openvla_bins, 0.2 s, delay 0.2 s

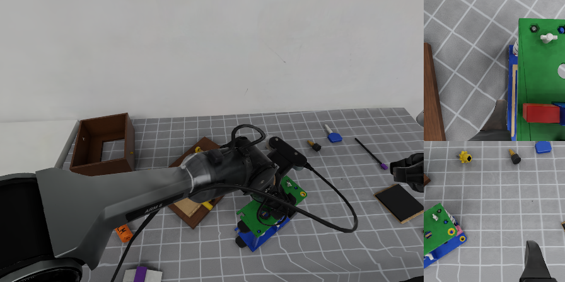R 326 45 391, -2 6 100, 100 -3 2, 30. L 129 119 519, 36 41 84, 59 59 -54, 62. Camera 597, -3 -66 -75

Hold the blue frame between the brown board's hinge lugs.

128 128 128 128 128 128 78 115 122 116 130 124 122 160
